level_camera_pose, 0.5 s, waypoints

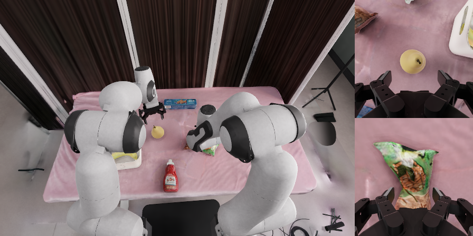R 118 1062 558, 0 100 1, -29 1 -96, 72. L -153 972 662, 8 97 -23, -94 -1 -34, 85. Camera 1102, -2 82 57, 100 2 0
R530766389500600501471501404072 L462743416508597477406499466085

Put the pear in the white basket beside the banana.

R530742389500600500471500404072 L464746415500597476400499496085
